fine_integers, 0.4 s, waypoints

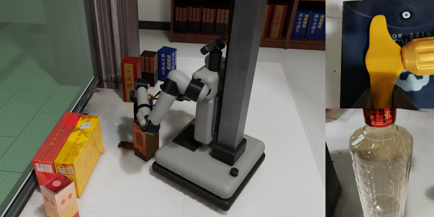R 563 -200 156, 70 65 -29, 68 -74 0, 90. L 518 6 293, 37 -49 -79, -79 -61 0, 16. Base. Camera -608 1258 1379, 50 -66 -56, -80 -60 0
56321,-19996,15560,-20749,-8065,-15360,8977,51783,574,29309,24495,-12017,8351,1634,0,0,0

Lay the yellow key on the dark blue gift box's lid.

56322,-19992,15552,-20751,-8064,-15359,9000,51951,601,29506,24520,-12065,8424,3866,0,0,7
